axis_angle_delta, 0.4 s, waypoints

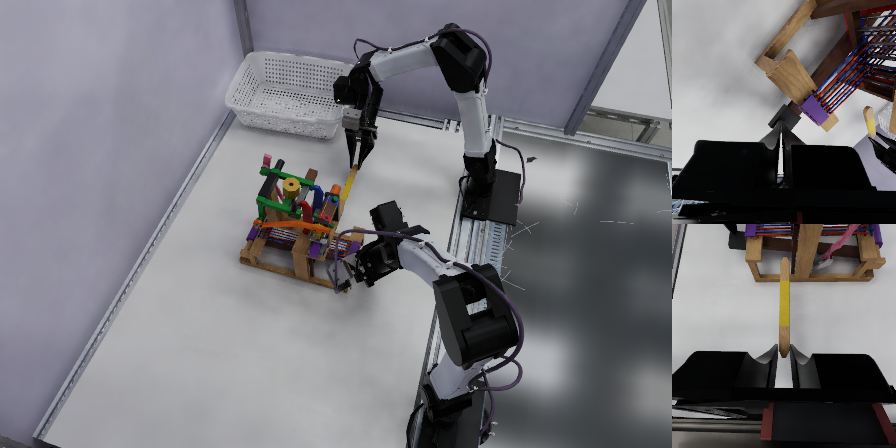R 328 -232 93, 2 86 -51, 100 -3 -1, 15. L 223 34 62, 49 -10 -87, 65 -63 44, 0. Camera 126 621 1074, 16 -55 -82, -96 -28 -1

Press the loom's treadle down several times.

right position: 0.0 0.0 0.0; rotation: -0.27 0.93 -0.25 0.1; gripper: 0.0
left position: 0.9 -1.3 2.3; rotation: -0.78 -0.61 -0.09 5.6
